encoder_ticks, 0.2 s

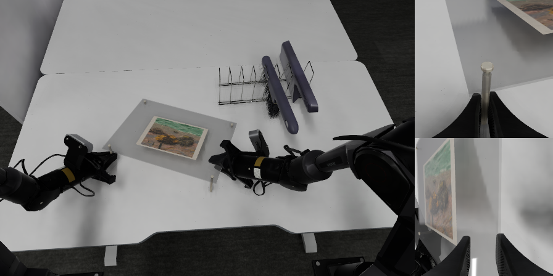R joints 24 116 -35 -39 -42 107, 304 -36 53, 41 70 -58, -42 -42 -81, 22. L joints 19 124 -31 60 -55 -8, 354 269 25, 65 -51 -56, -59 -81 6, 6. Camera 16 7 701, 49 -3 -87, -5 -100 0
2318,3366,1649,1606,1575,3271,22,2264,3462,1692,2735,1419,1954,6

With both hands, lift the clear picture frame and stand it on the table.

2313,3375,1641,1596,1573,3262,17,2265,3461,1720,2734,1395,1967,1
